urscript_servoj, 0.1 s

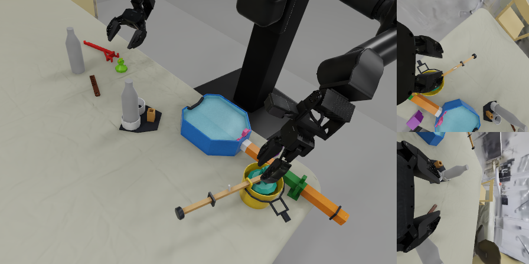R joints 3 -73 25 -121 -66 11 -16, 480 -260 219, 79 33 -51, 38 -92 0, 82. L joints -87 81 -93 -89 41 39 -44, 490 503 247, 36 -19 -91, -69 -71 -13, 43. Camera 989 687 865, -52 -46 -72, -75 65 13
servoj([0.0540, -1.2784, 0.4362, -2.1035, -1.1481, 0.1899, -0.2714]) # right
rq_move(0) # right
servoj([-1.5097, 1.4089, -1.6222, -1.5560, 0.7216, 0.6753, -0.7649]) # left
rq_move(123) # left

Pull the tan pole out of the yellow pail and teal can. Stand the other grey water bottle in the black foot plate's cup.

servoj([0.1286, -1.2940, 0.3720, -2.0619, -1.1815, 0.1426, -0.2917]) # right
servoj([-1.4780, 1.4287, -1.6136, -1.5697, 0.8471, 0.6704, -0.6506]) # left
rq_move(124) # left
